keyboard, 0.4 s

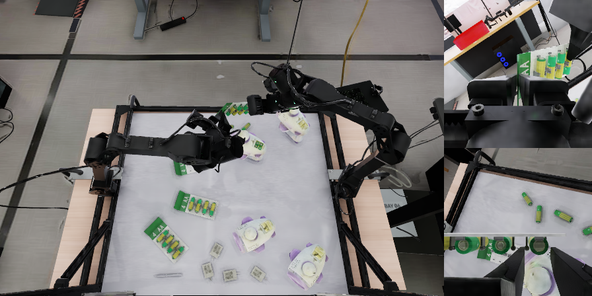R 114 768 506, -61 75 26, 77 50 39, 20. L 2 705 449, 21 21 96, 84 47 -28, 1. Camera 1031, 0 91 42, 100 -1 0

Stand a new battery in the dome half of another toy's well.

R> a2 w6 x20 L> x1
